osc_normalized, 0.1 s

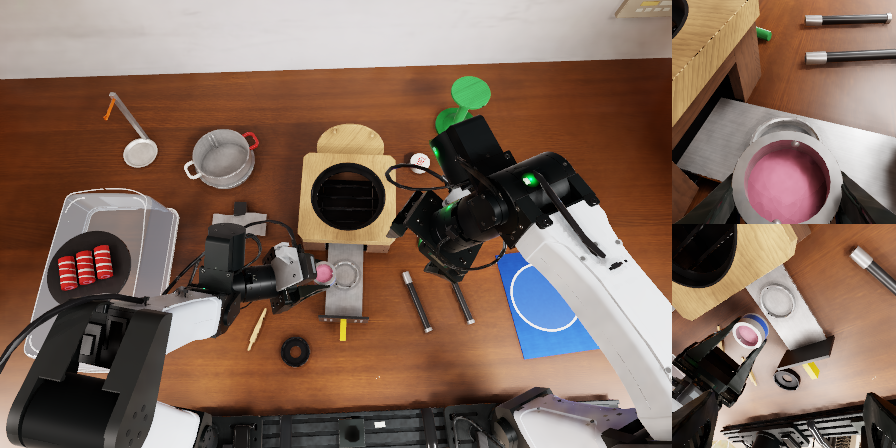R 255 -92 203, 6 37 -93, -60 -73 -33, 73. L 260 49 53, 19 -88 -44, -98 -21 1, 44. Camera 67 26 796, 36 -1 -93, -4 -100 0

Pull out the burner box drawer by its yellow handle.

[0.000, 0.000, 0.002, -0.003, 0.003, -0.002, -0.55, 0.000, 0.001, -0.002, 0.000, 0.000, 0.000, 1.00]
